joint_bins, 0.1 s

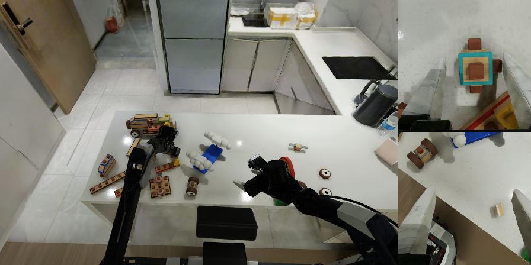R joints 35 88 -49 -1 0 -3, 314 -117 230, 62 45 -64, 59 -81 0, 78. L joints -13 148 -114 24 -1 5, 554 209 36, 47 -14 -87, -30 -95 0, 55. Camera -76 50 957, 64 2 -77, 4 -100 1

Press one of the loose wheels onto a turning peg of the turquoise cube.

128 128 128 128 128 128 202 128 128 128 128 128 128 38
